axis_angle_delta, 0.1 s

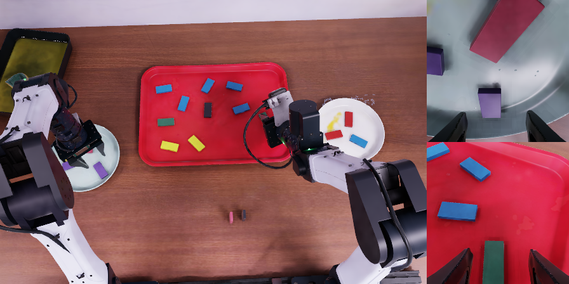R 429 -136 54, 74 27 -62, 39 -92 6, 41. L 329 316 44, -24 -20 -95, 56 -83 4, 45. Camera 27 28 902, 36 -1 -93, -4 -100 0

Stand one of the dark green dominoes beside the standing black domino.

right position: -0.4 0.3 -1.5; rotation: 0.49 0.87 0.03 2.9; gripper: 4.0
left position: 0.0 0.0 -0.1; rotation: -0.37 0.74 0.56 0.1; gripper: 4.6
